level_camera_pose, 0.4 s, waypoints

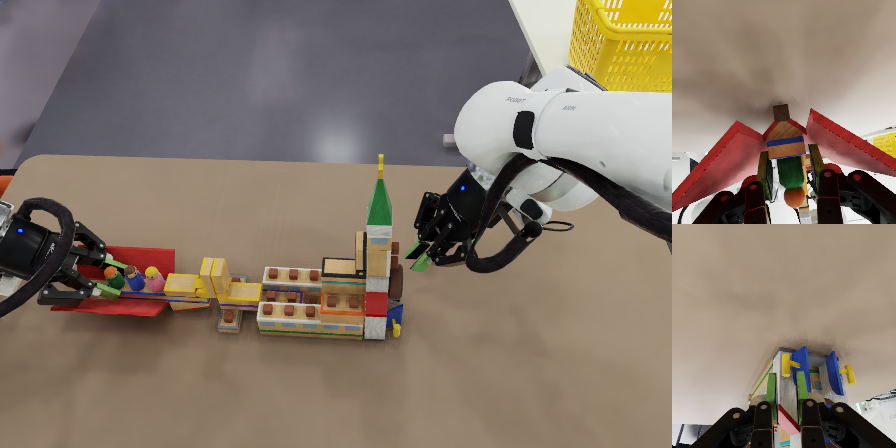R 127 701 492, -51 85 -16, 32 1 -95, 20. L -342 723 462, 81 59 -6, 7 0 100, 37. Camera 778, 0 78 62, 100 0 0
R532675373449585484532501405020 L415681366581559494507500600037

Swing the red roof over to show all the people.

R538665375450585483532500405021 L412679366581558494507500600037
